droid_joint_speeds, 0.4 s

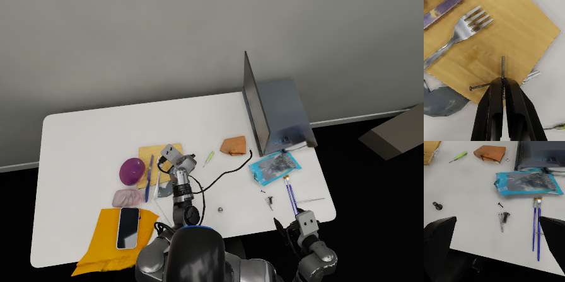R joints 14 -36 -68 -50 15 77 84, 162 -265 194, 72 35 -60, 40 -92 -6, 82. L joints -68 -17 46 24 -20 51 76, 367 121 54, 30 31 -90, 78 -63 4, 3. Camera 77 -13 1020, 38 0 -93, 3 -100 1

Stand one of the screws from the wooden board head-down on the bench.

[0.00, 0.00, 0.00, 0.00, 0.00, 0.00, 0.00, 0.00, 0.00, 0.01, -0.01, 0.00, -0.01, 0.02, 0.00, 1.00]
